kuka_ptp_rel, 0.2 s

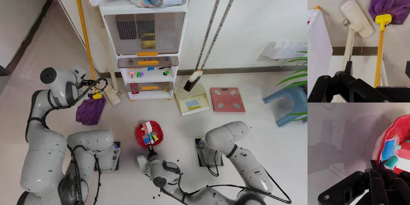R joints 17 -84 113 -142 63 137 153, 8 58 37, 68 16 -72, 70 17 69, 6. L joints 4 -64 7 -161 3 127 7, 349 443 399, 50 0 -87, 0 100 0, 89. Camera -198 22 1136, 47 0 -88, -4 -100 -2

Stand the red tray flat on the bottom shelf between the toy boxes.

R: PTP_REL {A1 -2.67, A2 -0.85, A3 -4.49, A4 2.04, A5 -3.90, A6 -5.56, A7 2.34}
R: GRIP(0.1)
